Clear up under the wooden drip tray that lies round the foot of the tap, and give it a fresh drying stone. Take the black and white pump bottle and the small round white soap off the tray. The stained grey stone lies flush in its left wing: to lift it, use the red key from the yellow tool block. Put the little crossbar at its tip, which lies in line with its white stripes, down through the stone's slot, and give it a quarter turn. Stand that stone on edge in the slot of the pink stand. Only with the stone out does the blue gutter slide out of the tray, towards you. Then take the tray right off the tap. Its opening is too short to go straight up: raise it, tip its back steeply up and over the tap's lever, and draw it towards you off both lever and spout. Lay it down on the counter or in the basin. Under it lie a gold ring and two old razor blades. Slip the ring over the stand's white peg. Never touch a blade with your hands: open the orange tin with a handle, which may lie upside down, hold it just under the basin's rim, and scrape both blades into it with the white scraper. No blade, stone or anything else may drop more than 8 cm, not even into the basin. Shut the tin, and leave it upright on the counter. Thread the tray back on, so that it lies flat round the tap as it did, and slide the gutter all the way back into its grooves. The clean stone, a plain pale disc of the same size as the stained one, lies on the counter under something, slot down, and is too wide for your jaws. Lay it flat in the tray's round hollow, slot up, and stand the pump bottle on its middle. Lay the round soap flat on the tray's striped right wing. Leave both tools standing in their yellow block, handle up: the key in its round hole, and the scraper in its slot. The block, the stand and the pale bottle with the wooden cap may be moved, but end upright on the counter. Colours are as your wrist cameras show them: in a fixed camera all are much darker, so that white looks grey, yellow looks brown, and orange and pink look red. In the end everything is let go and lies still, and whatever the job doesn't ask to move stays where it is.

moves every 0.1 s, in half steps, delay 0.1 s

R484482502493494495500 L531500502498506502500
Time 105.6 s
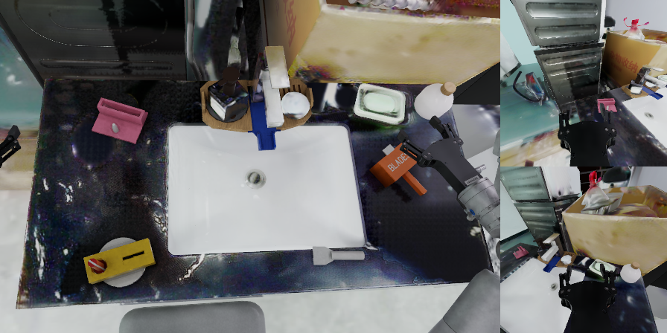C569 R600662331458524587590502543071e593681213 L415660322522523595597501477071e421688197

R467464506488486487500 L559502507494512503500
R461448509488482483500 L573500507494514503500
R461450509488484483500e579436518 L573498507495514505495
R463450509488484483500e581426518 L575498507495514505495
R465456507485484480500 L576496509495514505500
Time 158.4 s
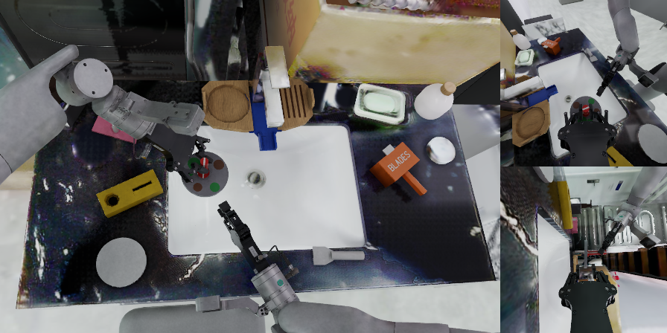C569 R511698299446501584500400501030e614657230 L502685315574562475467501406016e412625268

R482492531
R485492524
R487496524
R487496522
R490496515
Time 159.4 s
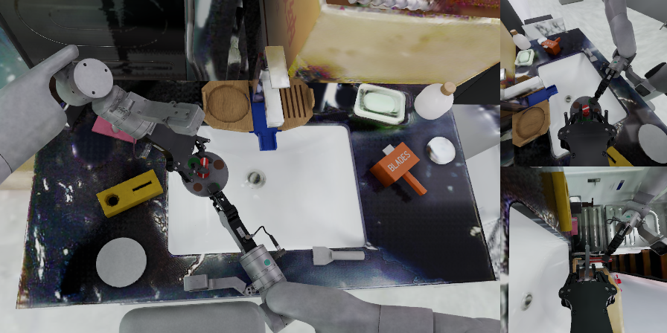C569 R505698308446500584500400500030e610660235 L502685315574562475467501406016e412625268

R495496509502498500470
R499496504502498500470
R500498502500500500482
R502502502498500500492
R502502502500500500492
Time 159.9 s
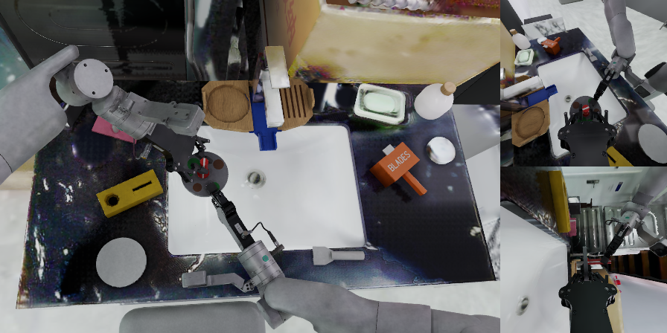C569 R504697309445499584501400499009e610661236 L502685315574562475467500406016e411625268

R502502502500500500492
hold
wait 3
L500500500500492500490
L502500500500484500490
L500500500500476500490
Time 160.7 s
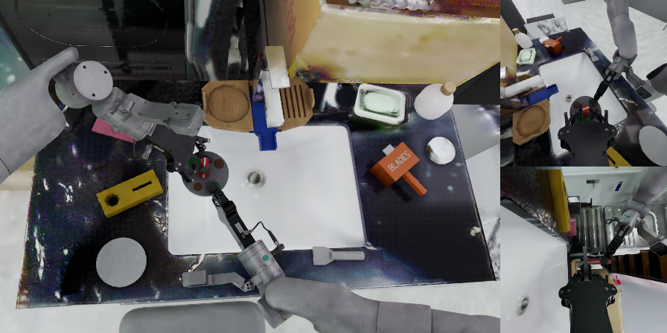C569 R504697309445499584501400499009e610661236 L503685316575563479473501404016e409625266

L500498500500470500490
L498498498500468500490
L498498498500468500490
L498500498500466498490
L498500498500466498490
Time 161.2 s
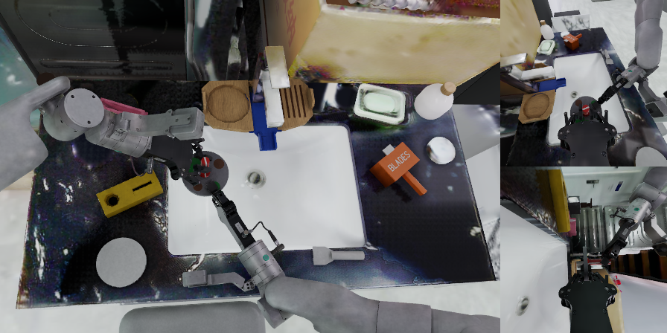C569 R504697310445499584501400499009e610661236 L503685316578562502503501400016e399625259

L498500498500468500490
L498500498500468500490
L498500498500466500490
L498500498500466500490
L500500498500468500490
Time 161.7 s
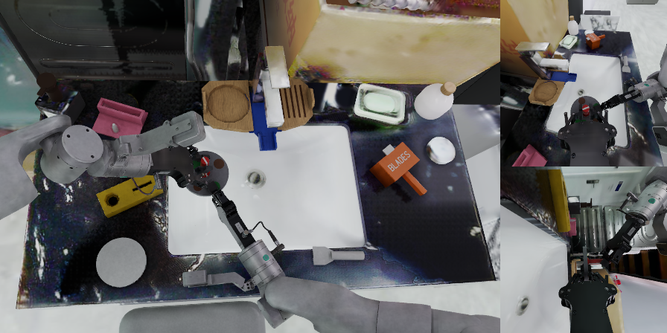C569 R504697310445499584501400499009e610661236 L502685317574562527534500406016e392629253

L500500498500468500490e490532481
L500498498500468500490e494536485
L500498498500466498490
L500500498500468500490
L502500498500468500490
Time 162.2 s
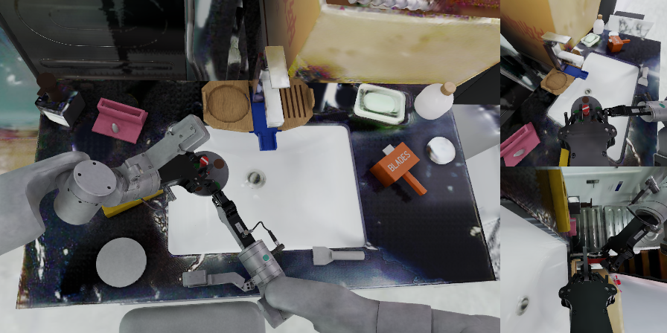C569 R504697309445499583501400499009e610661236 L502685318562563547561500421016e392635250

L502498500502468500490
L502498498502468500490
L502496500502470500490
L502492500502472500490
L502492498500474500490e526536511
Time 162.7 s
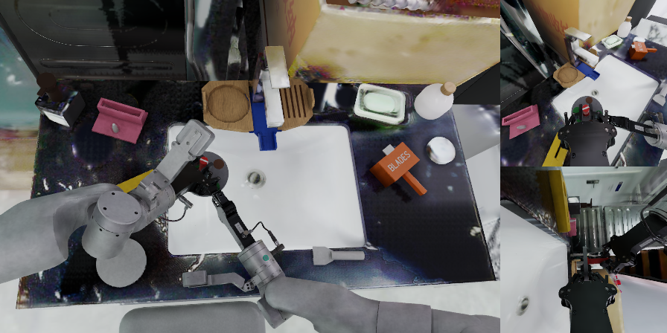C569 R504696309445499583501400499009e610661236 L501685318543563564583500444016e397642253

L502492498502476500490e527536509
R502504502 L504494501502480498490
R502504502 L504494503502482498490
R502504502 L502494502502482500490
L502494498502482500490
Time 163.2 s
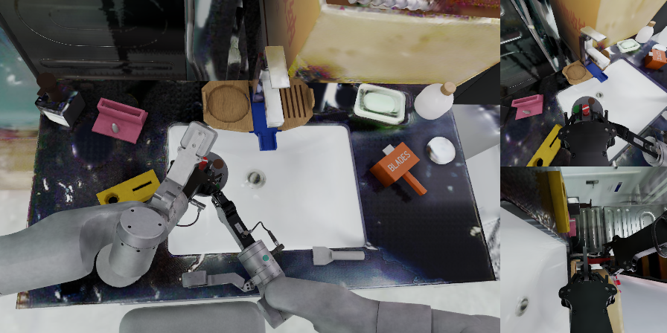C569 R504696309445499583501400499009e610661236 L501685318531563571591501459016e403648255

R502504500 L502494502502482498490
R502504502 L503494506502482498490
R502504502 L504494501500482500490
L504492498502482500490
R502504500 L504488498502496500490e501422536
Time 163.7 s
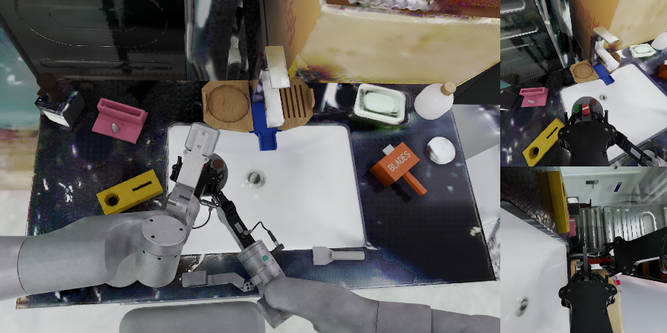C569 R504696309445499583501400499009e610661236 L500685318519563575597499477016e408649259

L502482504504514503490e480436515
L502480504504518499490
R502506500 L502480504504518499490
R502508500 L502484504504510499490
R502510500 L502486504
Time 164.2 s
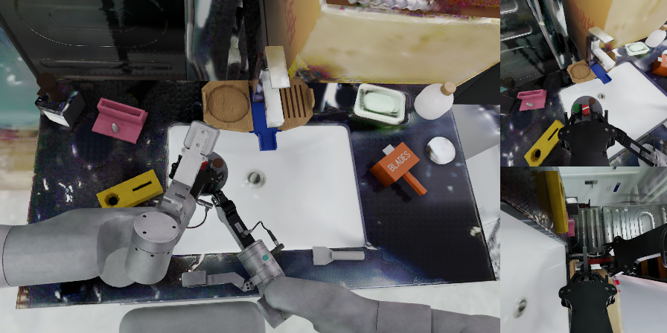C569 R504695309445497583502400498009e610661236 L501683318527564572594500465016e405639261

R504510499 L502488504
R504510499 L502488504
R502510500 L502488504
R502510500 L502488504
R504510499 L502488504
R504512499 L502490502
R504514498 L502492502
R502514498 L502494502
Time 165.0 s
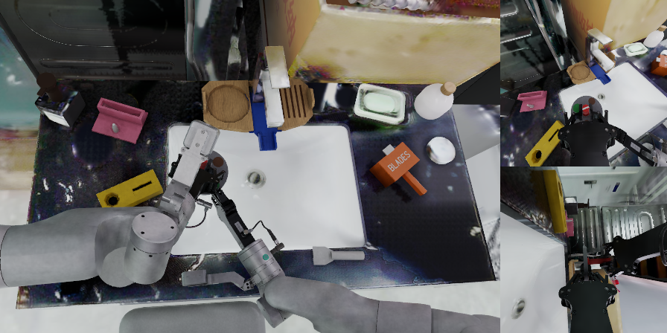C569 R504695310445497583502400497009e610661236 L501683318527563573594501465016e405639261

R504514498 L502494502
R504514498 L502494502
R502516498 L502494502
R502516498 L502496502
R504516498 L502496502
R504516498 L502496502
R502516498 L502496500
R502516498
R504516498
R504518498496502497492
R504518498496502497492
R501518496496500497492
R501518496494500497492
R501520496494500497492
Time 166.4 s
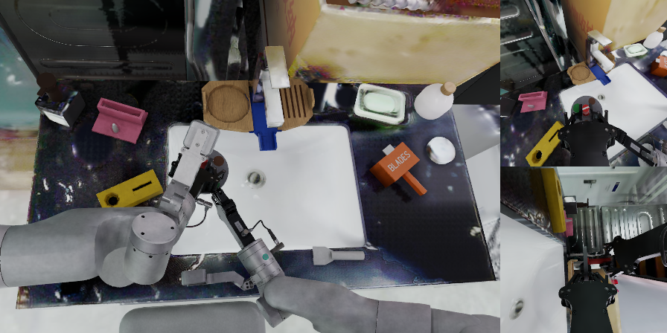C569 R504694310445496584502400497009e610661236 L501682318527563573594501465016e405639261

R503520496494500497492
R503520496
R503520496 L500506500
R501520496 L500512500
R501520496 L500512500
R501518496 L498516500
R501518496 L498520500
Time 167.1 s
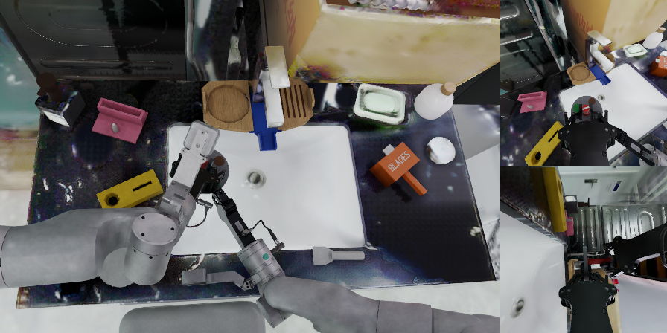C569 R504695310446497584501400498009e610661236 L501683318527562574594500465016e405639261

R499516496 L498520500e501488504
R497512494 L496516499e501486504
R497508494 L496510499
R497508494 L496510499
R497508494 L496510499
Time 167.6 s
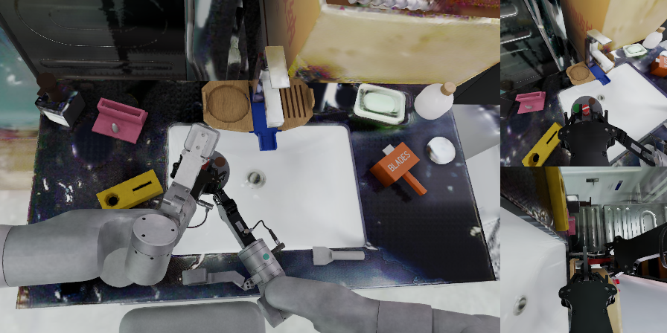C569 R505696310446499584500400499009e610660236 L502684318528562574594500465016e405638261

R497508494 L496510499
R497508494 L496510499
R497508494 L496508501
R498506496 L496506501
R498504498 L496504501
L496504501
L496504502
L496504502
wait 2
L498502500500484500490
L500500500500468500490
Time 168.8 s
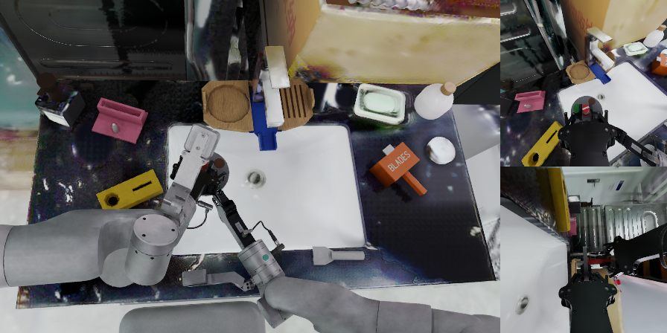C569 R504697310445500584500400500009e610661236 L501685318524562575595500469016e409633264

L506500497498464500490
L508500499500464500490
R502492504 L499486506507488507490e588316541
R503490506 L501480508507512507490e527400503
R502496502 L496488502502516502490
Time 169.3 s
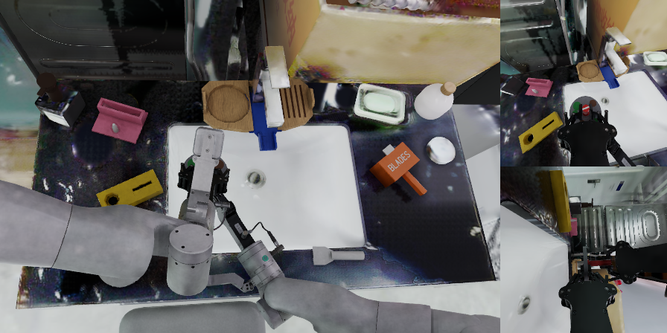C569 R504697309445500584500400500009e610661236 L502685317510563577599500487016e424612273

L496492501502514502490
L499496504502516502490
R504504501 L499496508500520500490e476472485
R504504501 L497496504500520500490e474470483
L494494501502518502490
